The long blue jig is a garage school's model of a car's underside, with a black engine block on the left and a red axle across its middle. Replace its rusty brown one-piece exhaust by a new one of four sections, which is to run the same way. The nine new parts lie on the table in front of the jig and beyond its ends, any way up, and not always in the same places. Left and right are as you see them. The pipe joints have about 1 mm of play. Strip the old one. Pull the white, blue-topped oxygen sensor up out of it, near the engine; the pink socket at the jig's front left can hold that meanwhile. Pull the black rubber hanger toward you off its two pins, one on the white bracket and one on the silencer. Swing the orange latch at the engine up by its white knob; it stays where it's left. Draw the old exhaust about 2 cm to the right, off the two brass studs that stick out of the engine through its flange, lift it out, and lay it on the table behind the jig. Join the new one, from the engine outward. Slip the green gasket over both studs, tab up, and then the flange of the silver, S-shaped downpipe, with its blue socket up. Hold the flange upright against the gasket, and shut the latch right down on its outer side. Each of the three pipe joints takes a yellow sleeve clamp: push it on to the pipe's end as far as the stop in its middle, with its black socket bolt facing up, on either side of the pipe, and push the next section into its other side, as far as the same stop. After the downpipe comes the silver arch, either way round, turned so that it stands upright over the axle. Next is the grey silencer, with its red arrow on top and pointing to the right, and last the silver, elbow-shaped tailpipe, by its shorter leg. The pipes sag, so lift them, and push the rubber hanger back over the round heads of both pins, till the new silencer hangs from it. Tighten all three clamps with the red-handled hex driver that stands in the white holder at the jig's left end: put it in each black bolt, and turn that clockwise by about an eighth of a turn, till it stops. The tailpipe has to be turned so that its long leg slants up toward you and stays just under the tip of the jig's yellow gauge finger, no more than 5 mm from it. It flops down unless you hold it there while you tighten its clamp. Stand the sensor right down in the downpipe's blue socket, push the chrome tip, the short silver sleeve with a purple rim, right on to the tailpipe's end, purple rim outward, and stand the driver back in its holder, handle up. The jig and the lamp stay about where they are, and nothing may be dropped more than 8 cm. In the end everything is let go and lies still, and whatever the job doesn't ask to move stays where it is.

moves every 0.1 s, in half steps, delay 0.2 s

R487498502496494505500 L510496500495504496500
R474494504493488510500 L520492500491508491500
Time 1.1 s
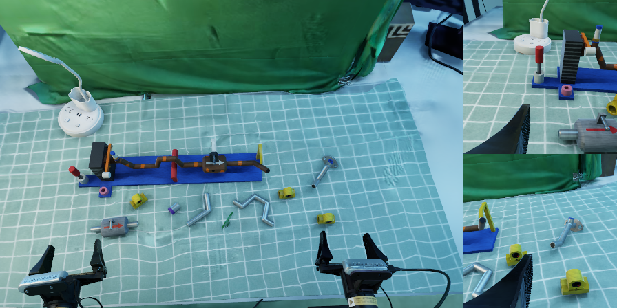C564 R570689290500525597599510497100 L412691285489526596599499512100

R443488506484476522500 L543482501479516481500
R418482510475466530500 L561474503470524472500
R391480507465460537500 L578468503462528464500
R377482504459458539500 L587468501456530460500
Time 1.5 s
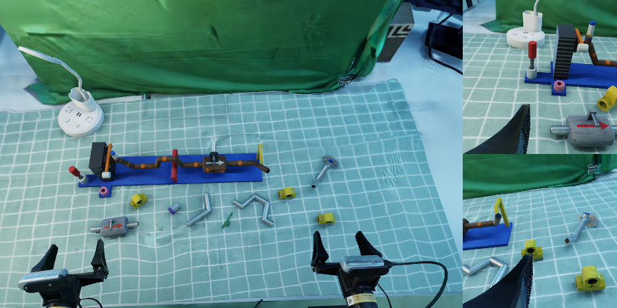C564 R562688291486532594598519508100 L417689285497535594600492506100

R368486494456458534500 L593466500455532458500
R363490488453460531500 L598464499456532455500
R370496480455466523500 L596464497461530452500
R381500475460472516500 L592466498464530450500
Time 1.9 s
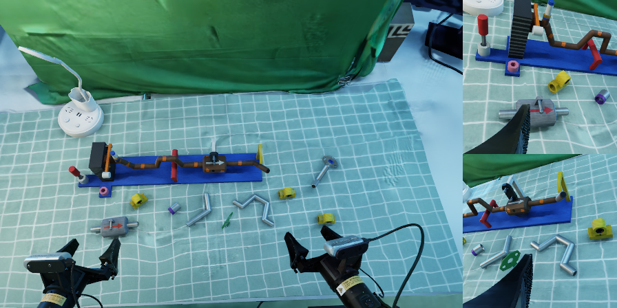C564 R540686290455547576586544525100 L431684286522554581596471493100

R401502475467478509500 L584468497471530452500
R415504475472480505500 L580462499479530454500
R436504479480484502500 L568464498488526462500
R450504482484488502500 L549474499489520471500
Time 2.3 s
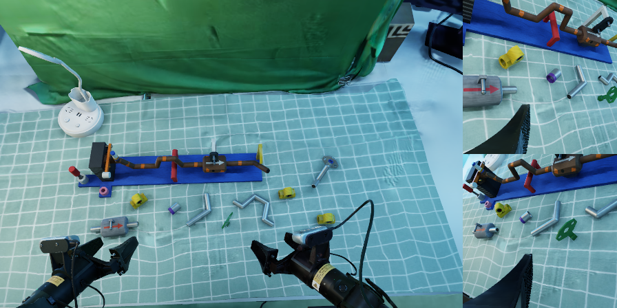C564 R522686285440557556578556527100 L444680285547559566584446489100

R466504487490492500500 L532482499493514480500
R478502494494494499500 L521486502495510486500
R489500498 L513490501497506492500
R493498500 L508492501499504496500
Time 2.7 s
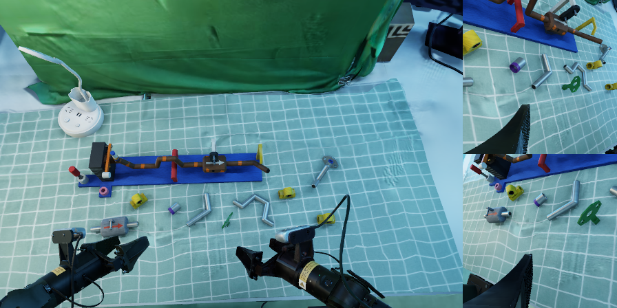C564 R516687282437561548576559526100 L450677285559556558575436486100

R494496502 L506494501
R495498503 L506494501
R497498502 L506494501
R497498502 L504494502
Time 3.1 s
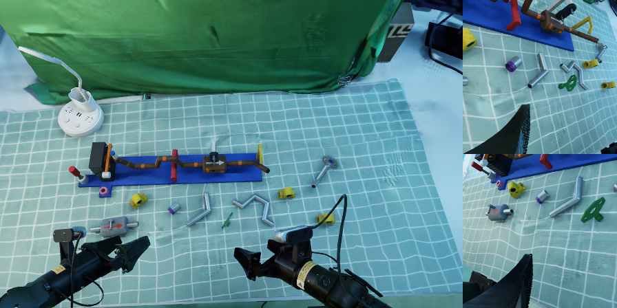C564 R515687282436561547576560526100 L450677285560555558575435485100

L502496503
hold
hold
hold
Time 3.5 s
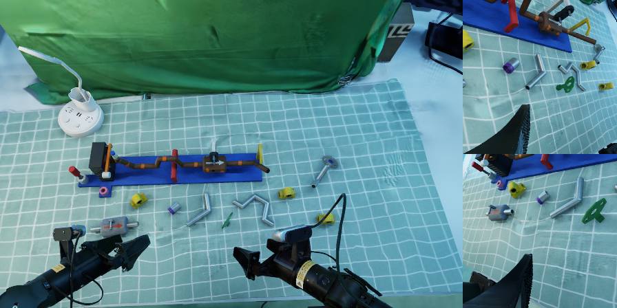C564 R515687282436561547576559526100 L450676286560555558574434485100

hold
L495504513500500507500
L487508527498498514500
L466520566502490530500
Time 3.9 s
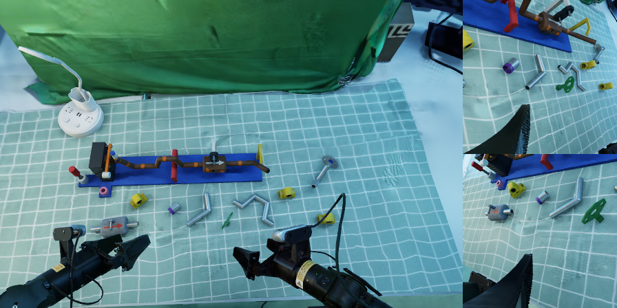C564 R515687282436561548576559526100 L451676286561556557574435484100

L447528597505484545500
L431534626518478556500
L424532638529474561500
L424528638536474558481
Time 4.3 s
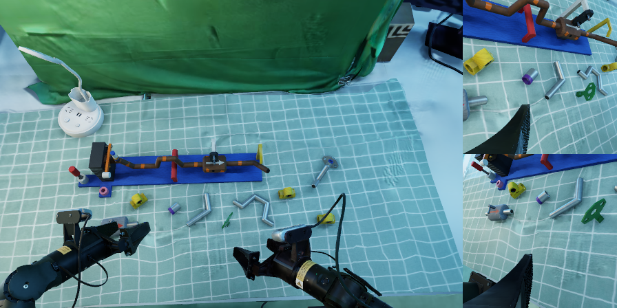C564 R515687282436561548576559526100 L445680298546566560586451487100

L429522635540478552481
L438514623539482544467
L444510611538488536476
L454506594534492527472
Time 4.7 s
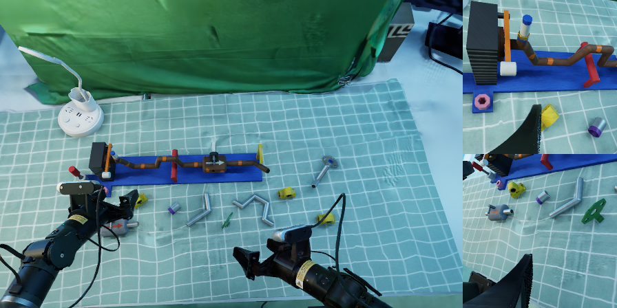C564 R515687282436561548576559526100 L433688319518565573598482492070

L461500582532496521482
L469498564525498514483
L476496552521500509490
L484492536516500506493
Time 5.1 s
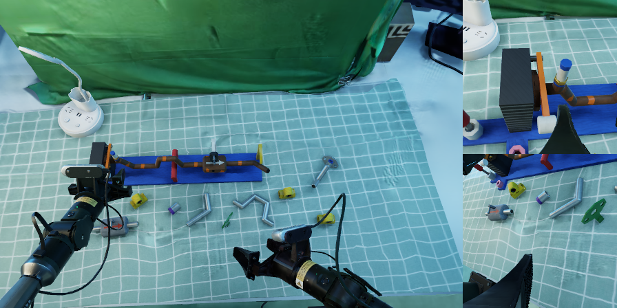C564 R515687282436561548576559526100 L427691333507556582600497494038

L489488525514500502500
L493486515510500500500
L497486510508500501500
L497486507507500500500
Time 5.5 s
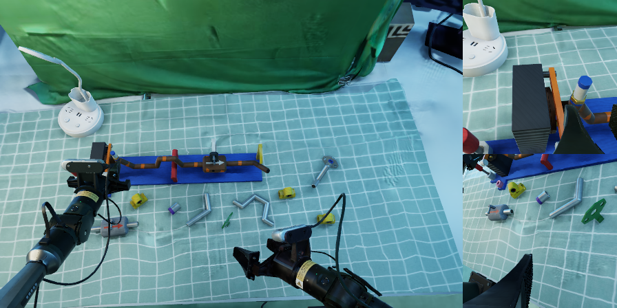C564 R515687282436561548576559526100 L425692337506553585600500493031

L497486507507500500500
L497486507507500500500
L498488504
L500492503
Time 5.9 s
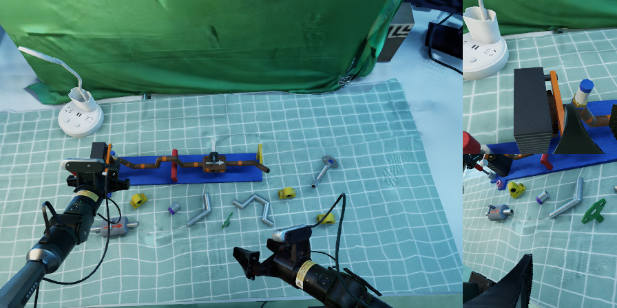C564 R515687282436561548576559526100 L425691337506551586600500493031

L500496500
hold
hold
hold
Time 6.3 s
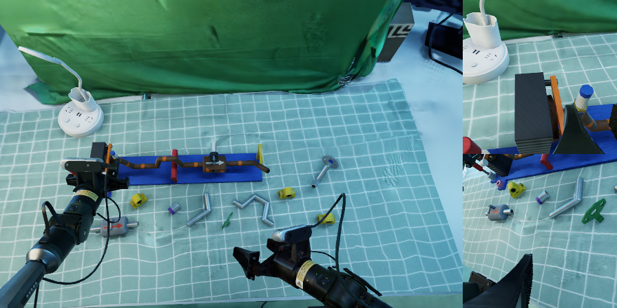C564 R515687282436561548576559526100 L425690338506550586600500493031

L502500506
L502502513
L501506522
L500510524502500499500
L502512523
L502510516
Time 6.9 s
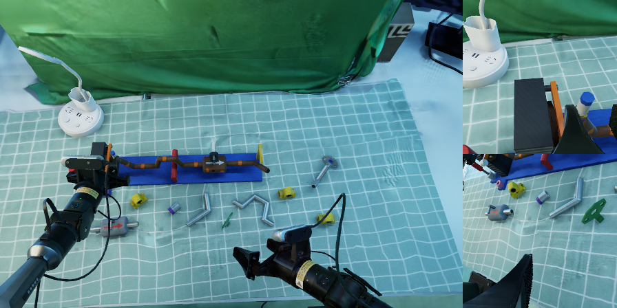C564 R515687282436561548576559526100 L425690340506549587600500493031

L502510516
L502510516
L500510517
L501510514
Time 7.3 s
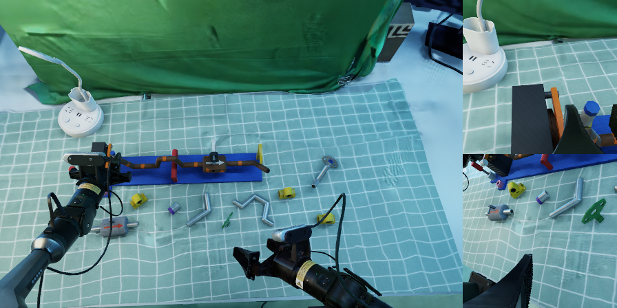C564 R515687282436561548576559526100 L426691343506549587600500493031

L501510512
L500508507500500500490
L500506503500500500490
L500504503500500500494
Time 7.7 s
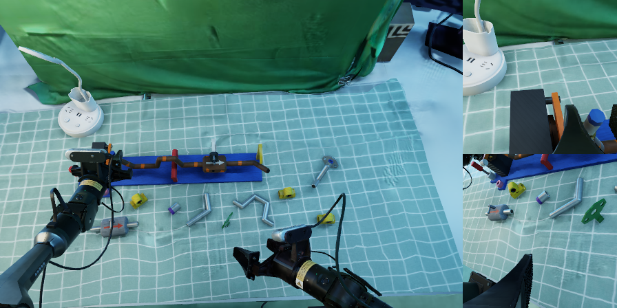C564 R515687282436561548576559526100 L426692345506548587600500493024

L500506500
L500506500
L500506500
L500504500
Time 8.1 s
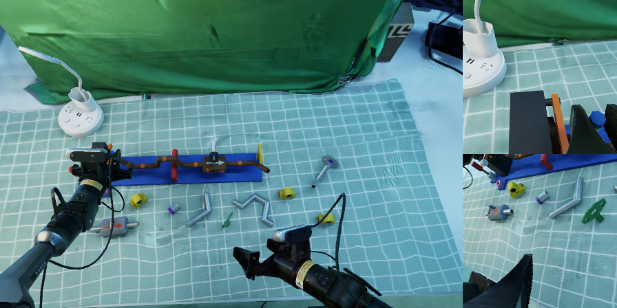C564 R515687282436561548576559526100 L426692345506548587600500493021

hold
hold
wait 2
L500500500500500500479
L500500500500500500479
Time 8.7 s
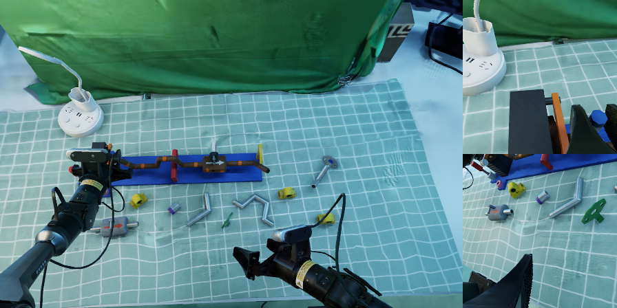C564 R515687282436561548576559526100 L426693345506548587600500493021

L500502500500500500491
L500500500500500500491
L500500500500500500491
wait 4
L500498500
L500494500
L500488500
L500480500
L498470494
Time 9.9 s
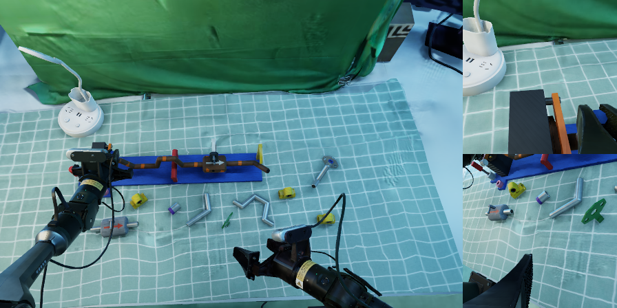C564 R515687282436561548576559526100 L426693345506549587600500493010

L499462488
L497462468
L492466451
L489478429
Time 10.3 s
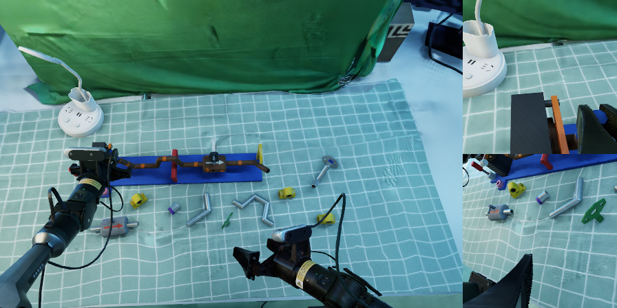C564 R515687282436561548576559526100 L426689344506549587600500493010

L487490416
L489496429
L483504431497500500491
L477512428
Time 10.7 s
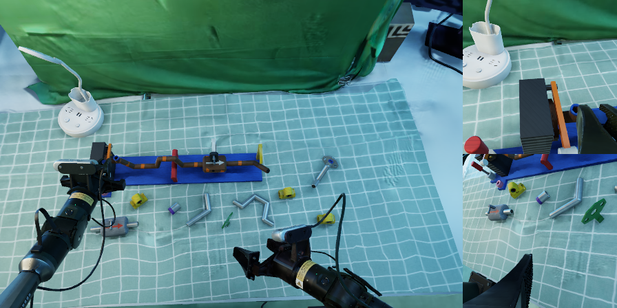C564 R515687282436561548576559526100 L424686333506548588600500493010

L480514438
L477532455
L471548469500500500491
L478540479
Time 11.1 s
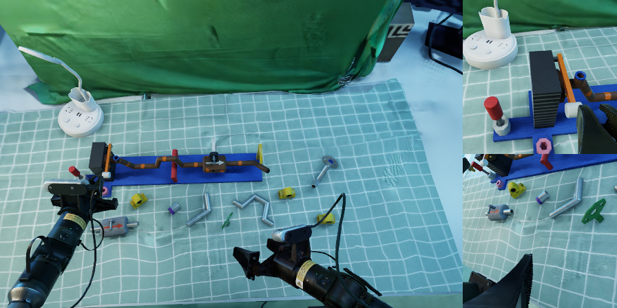C564 R515687282436561548576559526100 L420689323506550587600500493010

L480550502
L480556520
L481548521
L483540524
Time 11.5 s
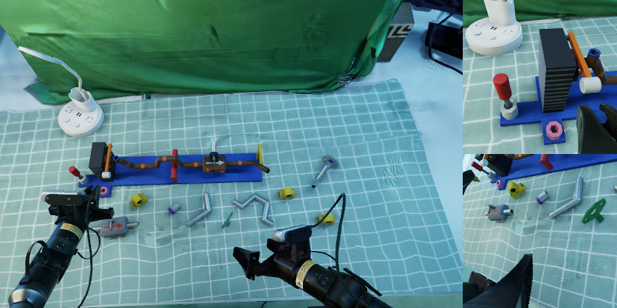C564 R515687282436561548576559526100 L416697322506550586600500493010

L487534527
L490528524
L490522524
L492514523
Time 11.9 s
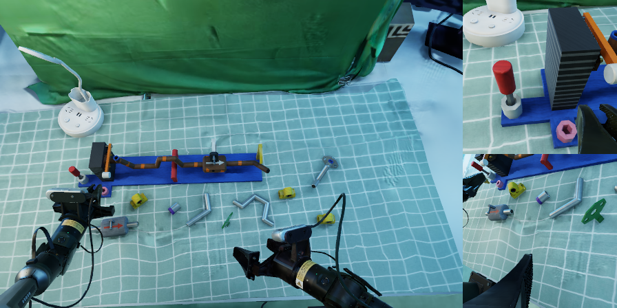C564 R515687282436561548576559526100 L414705325507551586600500492010

L492510520
L494510516
L494510512
L495512511
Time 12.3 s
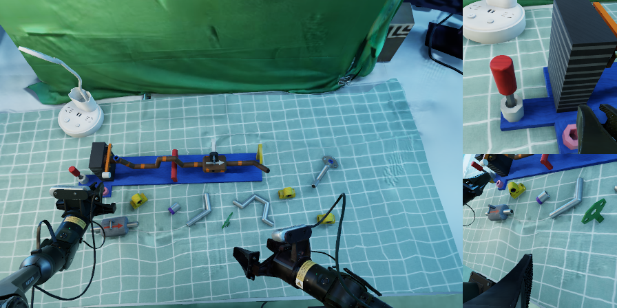C564 R515687282436561548576559526100 L413708328507550586600500492010

L496506508
L496506505
L498506504
L498504504
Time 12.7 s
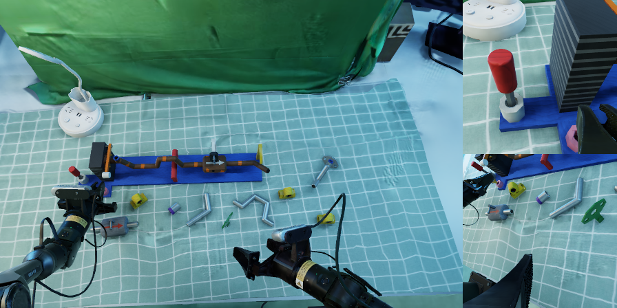C564 R515687282436561548576559526100 L413710329507550586600500492010

hold
hold
hold
hold
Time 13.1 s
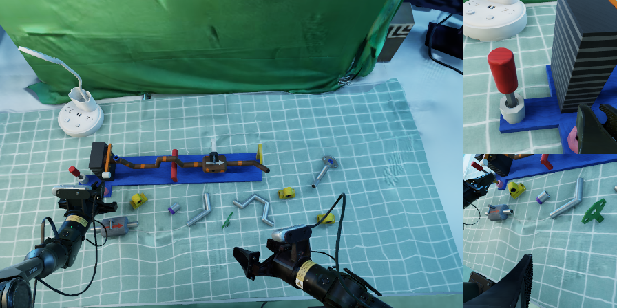C564 R515687282436561548576559526100 L413711329507550587600500493010

hold
hold
hold
hold
L500502500
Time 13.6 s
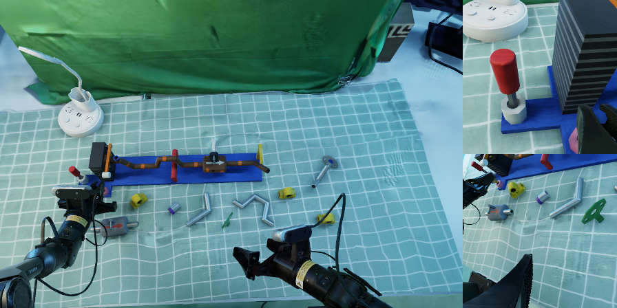C564 R515687282436561548576559526100 L412711329506549587600500493010

hold
L500504500
L500506500
L499506498
L499506498
L500506497
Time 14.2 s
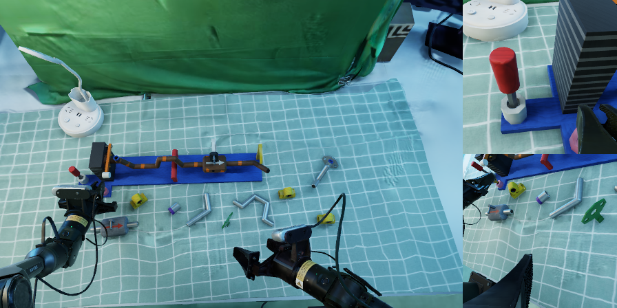C564 R515687282436561548576559526100 L412711330506549587600500493010

L500506497
L500506497
L500504497
hold
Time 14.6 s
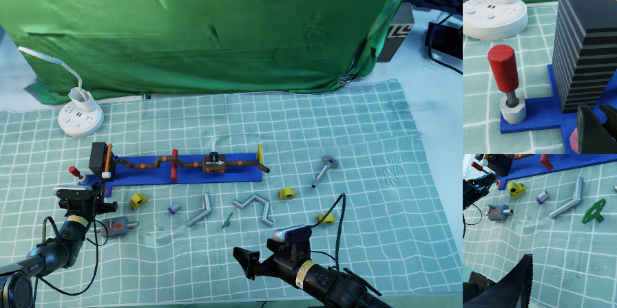C564 R515687282436561548576559526100 L413712330506549587600500493010

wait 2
R494504516503504500500 L500504500
R487506534504506502500 L500506500
R470510571511508502500 L500508500
R456512603520510503500 L500510500
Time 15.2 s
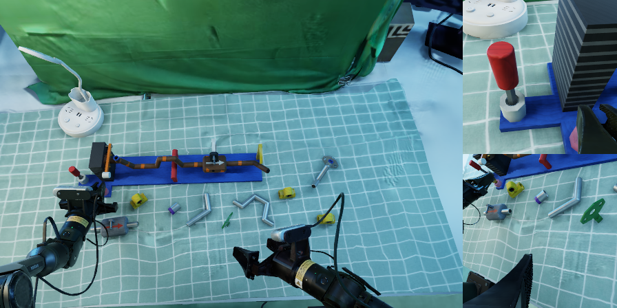C564 R514688284438562548577558526100 L413712329506549587600500493010

R447512629530510501500 L500510500
R462502591526512499500 L500506500
R460502595532518489500 L500504500
R459504608540526476486
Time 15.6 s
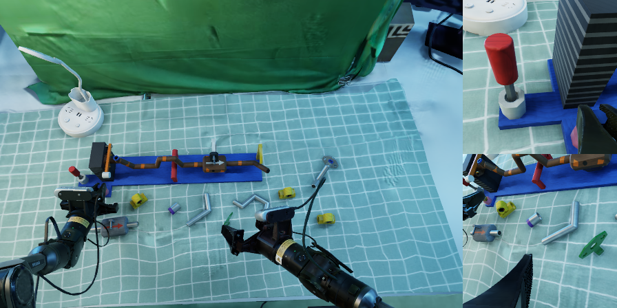C564 R507694300441559555580553528100 L413714330506549587600500493010

R454516634546534462486
R463522640548540451475 L500504500500500500517
R474518625541540448481 L500504500500500500517
R483510596532534455479 L500500493500500500512
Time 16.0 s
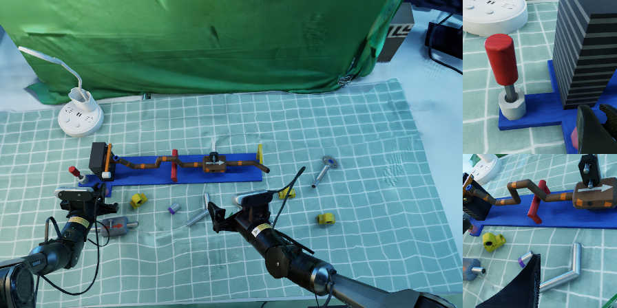C564 R498696318457553573590536527078 L413714330506549587600500493013

R487506578524532461487 L498492484
R492504560517528468486 L498484470
R495504548511526475491 L498474462
R500502534506522481492 L502474464
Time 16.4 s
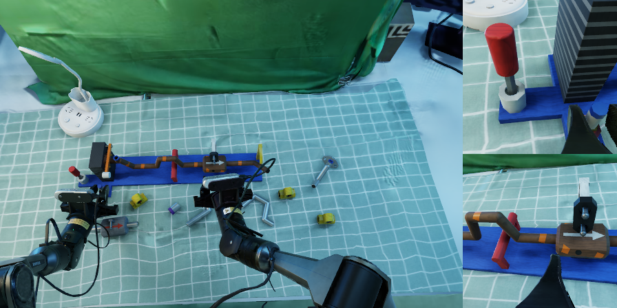C564 R493699332482548586598511515054 L412714327505549587600500494025

R503500528504518485495 L502480469
R504498516503512490500 L500488480
R505498511503508493500 L500494490
R506498505502506496500 L499496496
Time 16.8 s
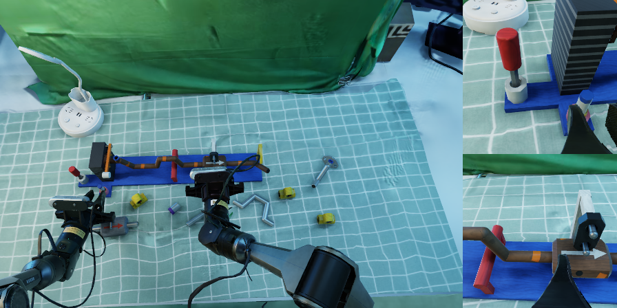C564 R492700337494547588600502506046 L412711322506548587600500493025

R507496503 L500496497
R506496501 L500496497
R507494500 L500496497
R506494501
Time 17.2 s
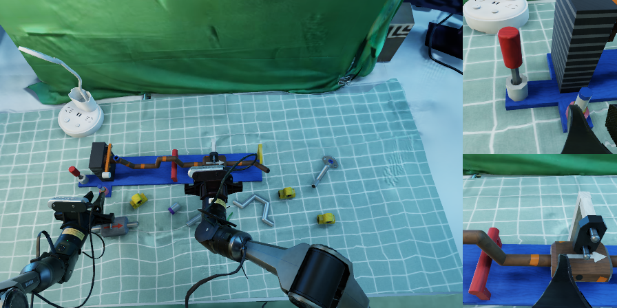C564 R492700338495547588600501505046 L412710322506549587600500493025

R506496501
R503496500
hold
hold
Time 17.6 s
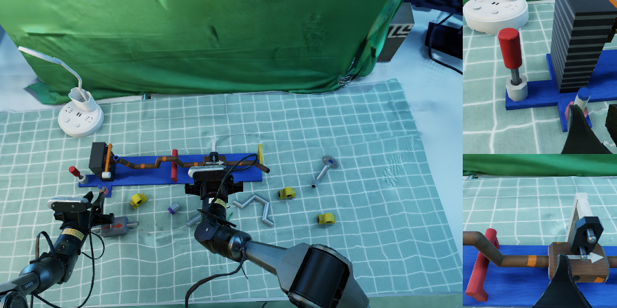C564 R492700338497546589600500504046 L412710322506549587600500493025

hold
R500500507
R502500516
R499504523
R499508526502498499500
R499512526
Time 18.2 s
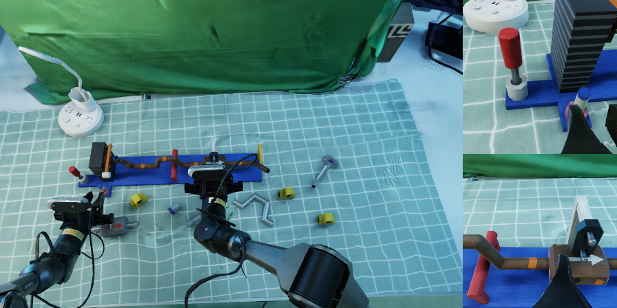C564 R492699339497546589600501503046 L412710322506549587600500493025

R497512520
R494512519
R494512519
R494512519
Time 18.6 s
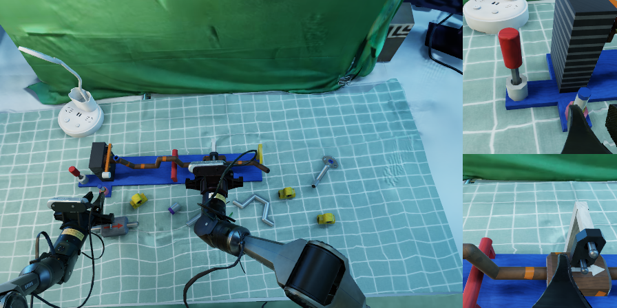C564 R492700342498545589600500503046 L412710322506549587600500493025

R494510516
R495510513
R497508510500498503487
R497508507500498503487
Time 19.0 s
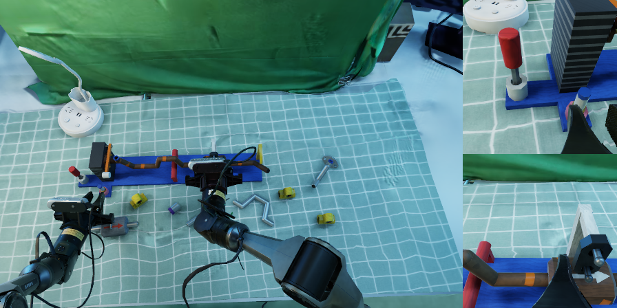C564 R492701344498545589600500503046 L412710322506549587600500493025

R496508505500498503494
R496508505
R498508504
R498506504
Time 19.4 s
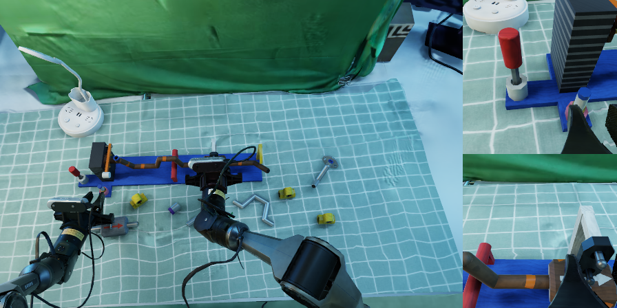C564 R492701345497545589600500503034 L412710322506549587600500493025

R498504504498498501495
R500504503498498501495
hold
hold
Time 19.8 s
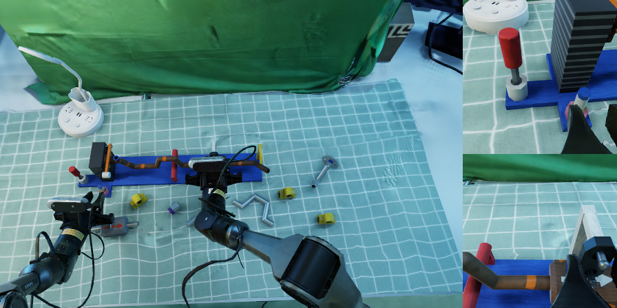C564 R492702345496545589600501504030 L412710322506549587600500493025

hold
hold
R502502499499500498481
R502502499499500498481
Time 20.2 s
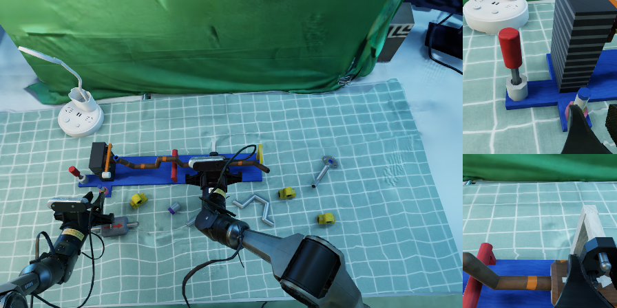C564 R492702345496545589600501504029 L412710322506549587600500493025

R498502497499500498488
R498502497500500500488
R498500497500500500488
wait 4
R499500496
R501500492
R501500484
R501500477
R502500469
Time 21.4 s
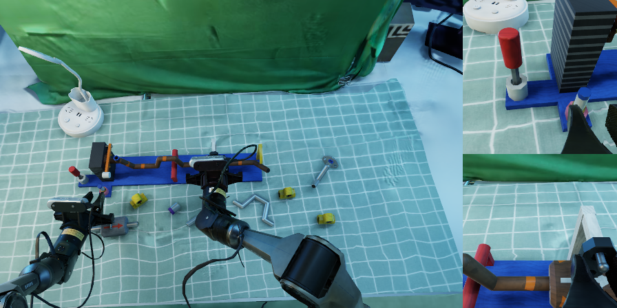C564 R492702345497545589600501503023 L412710322506549587600500493025

R501502467
R502500472
R502502472
R502502472
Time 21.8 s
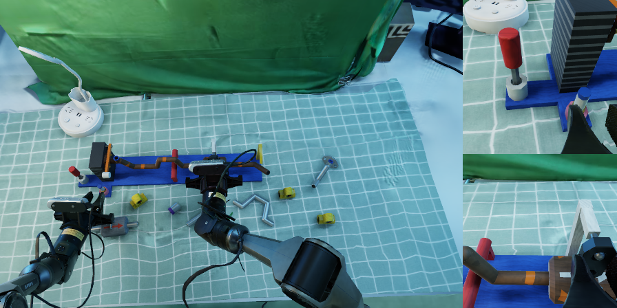C564 R492702342497544590600500503023 L412710322506549587600500493025

R502502472
R502502476
R504492485
R507486493
